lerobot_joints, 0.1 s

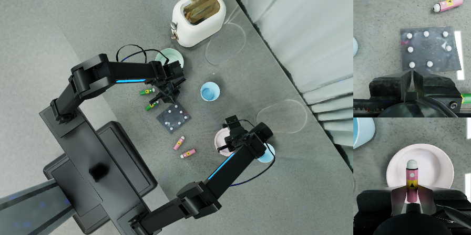R joints 3 140 117 -63 -5 -71, 478 -210 79, 1 9 -100, -97 25 1, 17. L joints -15 127 75 -28 29 -107, 372 64 43, -2 -50 -87, -100 1 1, 3. Camera 304 -56 1131, 4 5 -100, 82 -58 0
{"right_j1.pos": 3.2, "right_j2.pos": 140.5, "right_j3.pos": 116.5, "right_j4.pos": -62.8, "right_j5.pos": -4.9, "right_j6.pos": -71.3, "right_grip.pos": 21, "left_j1.pos": -15.2, "left_j2.pos": 126.9, "left_j3.pos": 74.9, "left_j4.pos": -28.0, "left_j5.pos": 29.1, "left_j6.pos": -107.2, "left_grip.pos": 4}

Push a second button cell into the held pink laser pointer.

{"right_j1.pos": 3.6, "right_j2.pos": 143.7, "right_j3.pos": 115.0, "right_j4.pos": -57.8, "right_j5.pos": -4.1, "right_j6.pos": -70.8, "right_grip.pos": 0, "left_j1.pos": -15.3, "left_j2.pos": 127.0, "left_j3.pos": 74.8, "left_j4.pos": -27.9, "left_j5.pos": 29.1, "left_j6.pos": -107.2, "left_grip.pos": 3}
